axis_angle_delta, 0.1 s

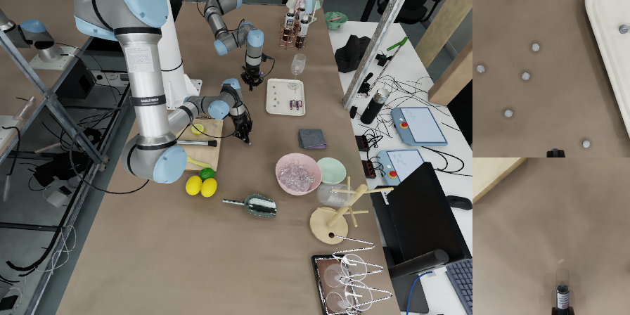R 421 -343 27, 28 -20 -94, 58 81 0, 12. L 435 -3 74, 0 1 -100, 93 -36 0, 7. Camera 417 -1132 1011, -3 57 -82, 100 6 0

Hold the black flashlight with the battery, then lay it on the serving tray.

right position: 0.1 -0.1 1.9; rotation: -0.39 -0.43 -0.82 0.1; gripper: 0.0
left position: 0.0 0.0 0.0; rotation: -0.95 0.10 0.28 0.1; gripper: 0.0
